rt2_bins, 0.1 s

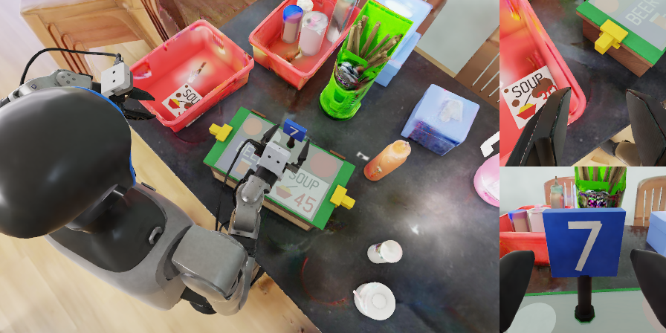R 318 -148 162, 99 -11 4, -11 -99 -4, 71. L 228 155 200, 44 -65 -62, -82 -57 2, 40. Camera -4 -202 809, 31 15 -94, 43 -90 -1

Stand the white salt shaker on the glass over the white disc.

0 127 128 129 128 128 128 29 128 128 128 128 128 128 131
